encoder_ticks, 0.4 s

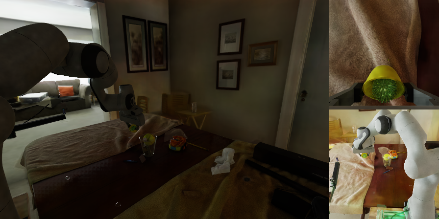R joints 33 59 5 -76 -12 142 76, 609 447 83, 14 3 -99, 23 -97 0, 58. Camera 117 -427 480, 64 72 -27, 75 -66 0
2425,2719,2100,1178,1914,3667,2910,58

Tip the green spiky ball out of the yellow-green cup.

2624,2710,1887,1083,1850,3868,3246,54
